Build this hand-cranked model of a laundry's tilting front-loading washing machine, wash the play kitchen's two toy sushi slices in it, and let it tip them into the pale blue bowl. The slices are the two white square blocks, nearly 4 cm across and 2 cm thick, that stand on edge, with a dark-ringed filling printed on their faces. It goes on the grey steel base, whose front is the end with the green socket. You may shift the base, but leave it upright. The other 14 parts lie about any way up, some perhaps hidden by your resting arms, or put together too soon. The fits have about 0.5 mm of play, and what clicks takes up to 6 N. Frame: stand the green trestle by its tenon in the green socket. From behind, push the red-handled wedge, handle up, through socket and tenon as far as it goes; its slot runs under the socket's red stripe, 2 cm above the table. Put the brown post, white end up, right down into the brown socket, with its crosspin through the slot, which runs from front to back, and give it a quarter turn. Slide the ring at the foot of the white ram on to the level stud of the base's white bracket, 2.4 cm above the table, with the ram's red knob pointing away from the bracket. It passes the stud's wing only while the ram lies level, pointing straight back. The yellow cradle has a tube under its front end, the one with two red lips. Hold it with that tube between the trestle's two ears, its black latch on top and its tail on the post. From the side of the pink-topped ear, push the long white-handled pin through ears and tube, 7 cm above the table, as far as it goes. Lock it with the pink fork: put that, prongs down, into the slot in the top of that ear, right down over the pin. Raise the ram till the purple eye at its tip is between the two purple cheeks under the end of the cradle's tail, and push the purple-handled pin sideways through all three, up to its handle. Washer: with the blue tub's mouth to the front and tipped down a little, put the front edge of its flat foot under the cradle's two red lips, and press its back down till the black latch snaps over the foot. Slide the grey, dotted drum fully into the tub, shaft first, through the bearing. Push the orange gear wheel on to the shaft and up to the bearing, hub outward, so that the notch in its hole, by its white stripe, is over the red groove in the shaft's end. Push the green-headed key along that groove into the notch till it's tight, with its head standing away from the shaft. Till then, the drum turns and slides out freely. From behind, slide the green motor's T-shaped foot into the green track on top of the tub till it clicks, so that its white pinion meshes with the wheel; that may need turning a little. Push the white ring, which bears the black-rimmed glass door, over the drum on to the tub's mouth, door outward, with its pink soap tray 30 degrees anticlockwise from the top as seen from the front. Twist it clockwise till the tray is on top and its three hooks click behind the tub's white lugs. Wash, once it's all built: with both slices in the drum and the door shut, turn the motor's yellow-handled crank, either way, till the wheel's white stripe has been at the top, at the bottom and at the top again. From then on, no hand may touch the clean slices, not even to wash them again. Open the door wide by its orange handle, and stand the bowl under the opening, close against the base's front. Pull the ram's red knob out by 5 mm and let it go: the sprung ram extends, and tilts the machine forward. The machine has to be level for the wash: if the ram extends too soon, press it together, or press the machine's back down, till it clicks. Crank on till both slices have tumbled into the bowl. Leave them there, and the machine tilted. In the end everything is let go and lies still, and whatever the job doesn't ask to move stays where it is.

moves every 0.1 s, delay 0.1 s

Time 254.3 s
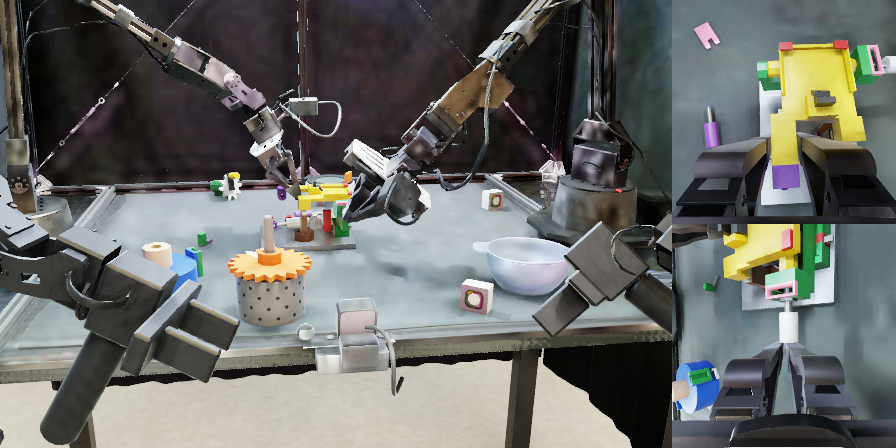C517 R505579492438575524578562509000 L484580525553584505490501599016

R501501514501503500500
R500501514501503500500 L499502500498500500490
R500501513501503499500
R501501512501503499500 L499502500
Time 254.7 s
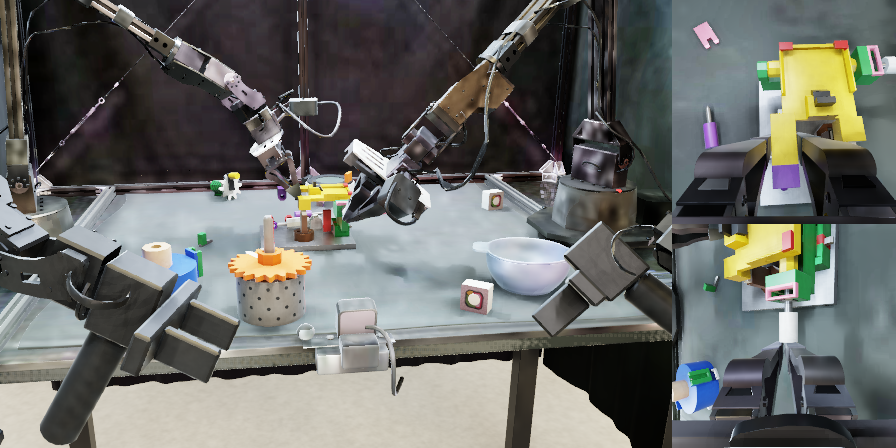C517 R504579492438575524578562509000 L484580524554584504490502599016

R501501511501503499500 L500501500498500500490
R501500511501503500500
R500500510
R501501506 L499502500
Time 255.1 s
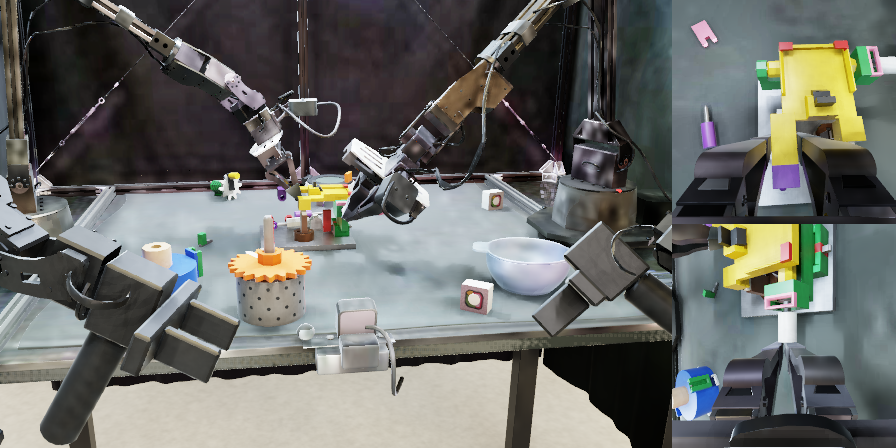C517 R504579494438575525578562508000 L484581524554584502490504599016

R502501504 L500501501499500500490
R502501504 L500502500
R502501504 L500502500498500500490
R502501504
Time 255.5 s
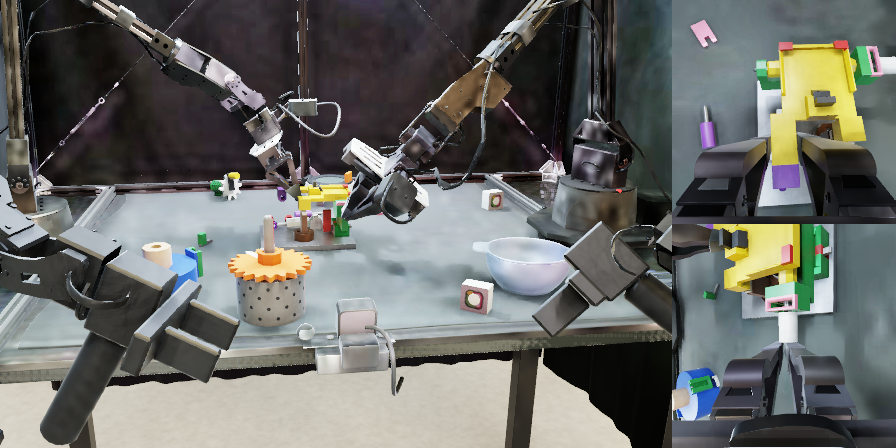C517 R504579495438574525578562508000 L484581524554584502490504599016

R502501504
R502501504
R501501504
R501501503
